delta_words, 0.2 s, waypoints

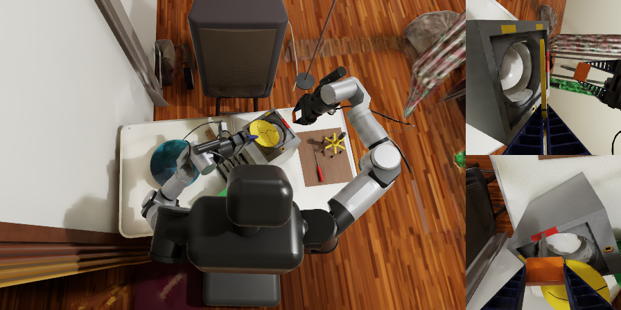R 256 1069 518, -28 95 13, 6 15 -99, 44. L 89 1089 434, 75 44 50, 37 -90 25, 5. Camera 1403, -1 95 31, 100 1 0

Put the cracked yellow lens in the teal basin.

R right 23 down 28 near 9 tipaway 3 ccw 5 tipright 3 close 44 L left 28 up 8 near 3 tipaway 0 close 5
